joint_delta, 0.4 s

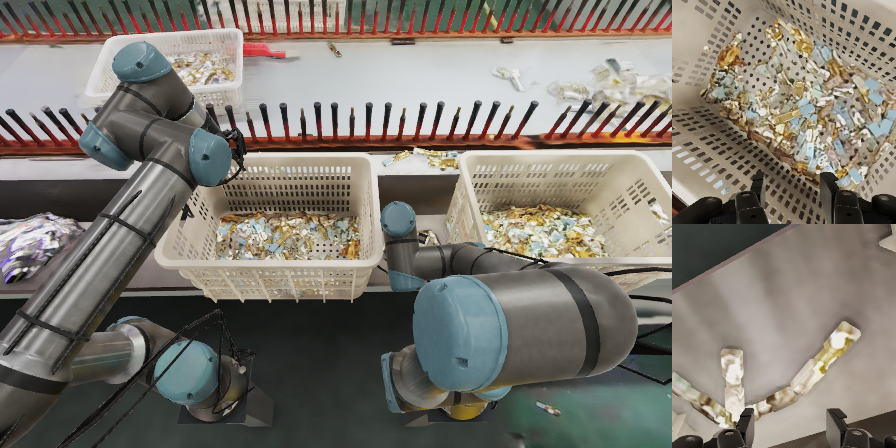R joints 96 -93 146 -167 -105 27, 403 -201 89, 42 -21 -88, 42 91 -2, 56. L joints 67 -110 105 -97 -98 -57, 403 238 371, 14 -21 -97, -53 81 -25, 45. Camera -152 -1 977, 56 0 -83, -1 -100 0

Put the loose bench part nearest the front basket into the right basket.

R485613426568554521500 L500500500500500500499
